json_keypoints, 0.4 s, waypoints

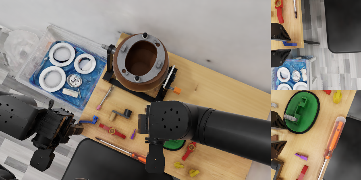R 298 -23 60, 11 0 -99, -37 93 -4, 27. L 185 215 50, 17 -2 -98, 6 100 -1, 20. Camera 211 -4 884, 21 9 -97, 42 -91 0
{"right": {"points": [285.3, -23.4, 179.3, 306.8, -44.4, 60.9, 289.5, -1.2, 59.2]}, "left": {"points": [164.0, 216.8, 168.7, 185.8, 234.9, 50.4, 183.5, 195.0, 50.6]}}

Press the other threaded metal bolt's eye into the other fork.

{"right": {"points": [319.4, -94.7, 191.5, 366.3, -120.7, 81.7, 350.3, -78.3, 74.5]}, "left": {"points": [164.0, 216.8, 168.6, 185.7, 234.9, 50.3, 183.3, 195.0, 50.5]}}
